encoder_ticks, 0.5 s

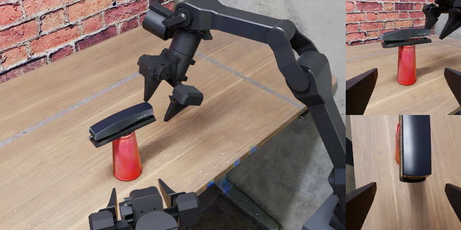R joints 11 125 123 -77 -26 -67, 440 -91 166, 9 46 -88, 98 -17 1, 83. L joints -28 68 7 56 1 0, 292 92 156, 87 -48 -9, -48 -87 0, 82. Camera -78 359 724, 55 -53 -65, -69 -72 0
2169,3472,3448,1171,1753,1286,83,1732,2827,2128,2690,2062,2050,82

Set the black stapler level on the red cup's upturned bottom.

2142,3392,3359,1198,1752,1303,84,1732,2827,2128,2690,2062,2050,82
